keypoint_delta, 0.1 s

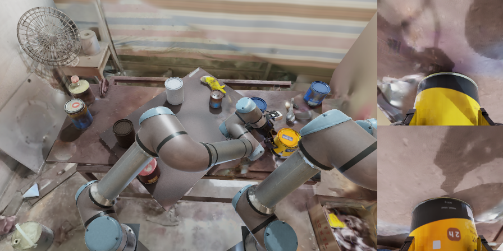R 574 957 563, -71 69 13, -19 0 -98, 77. L 467 961 584, 67 73 -14, 19 2 98, 76. Camera 1061, 2 82 57, 100 -3 0

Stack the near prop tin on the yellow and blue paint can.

R513492497502501512498501490 L486494503502499510498499488
